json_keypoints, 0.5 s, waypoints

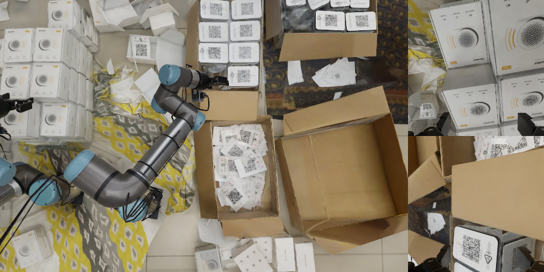R 608 -481 279, 20 -63 -75, -13 74 -66, 87. L 375 263 441, 49 1 -87, 1 100 2, 88. Camera 250 -476 1529, 10 2 -100, 18 -98 0
{"right": {"points": [583.9, -405.4, 368.7, 614.4, -521.0, 314.1, 600.8, -441.5, 243.5]}, "left": {"points": [316.5, 261.8, 545.6, 375.3, 316.8, 441.6, 374.6, 209.3, 440.0]}}

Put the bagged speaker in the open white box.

{"right": {"points": [629.1, -393.3, 308.8, 656.4, -516.4, 271.9, 641.2, -448.7, 190.3]}}
